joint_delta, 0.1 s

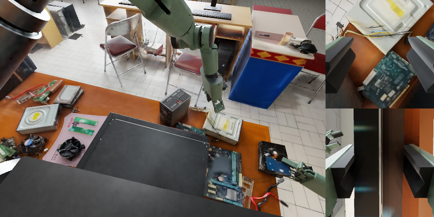R joints -108 47 79 -55 -12 -86 135, 442 -467 22, 44 90 -1, 0 -1 -100, 40. L joints -49 114 78 -79 -42 -37 -131, 561 -119 202, 15 -29 -94, -87 -49 1, 53. Torso joints 606. Base. Head 12 52. Camera 103 12 718, 60 12 -79, 21 -98 1

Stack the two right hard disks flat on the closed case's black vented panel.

R491492504485510505503460 L500500500500500500500499
